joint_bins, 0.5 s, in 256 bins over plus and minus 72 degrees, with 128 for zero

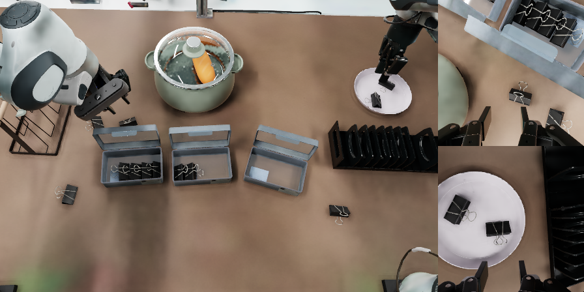R joints 6 34 -8 -92 6 110 92, 610 -524 116, -29 4 -96, -95 12 30, 43. L joints 2 12 -32 -136 -1 160 119, 482 231 134, 14 -22 -97, -53 80 -26, 42. Camera -8 2 863, 45 -4 -89, -2 -100 4

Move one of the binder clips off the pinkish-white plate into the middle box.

128 128 128 128 128 128 128 122 136 133 123 129 125 130 147 121
